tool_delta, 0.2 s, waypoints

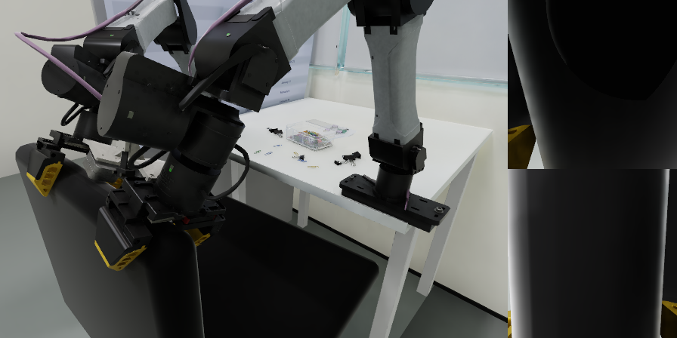R -124 242 279, -48 87 -7, 58 38 72, 72. L -293 243 424, -32 85 -42, -55 -53 -64, 80. Camera 330, 0 43 90, 100 0 0

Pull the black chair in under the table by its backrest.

R529509511499511487459 L473494479498488495486
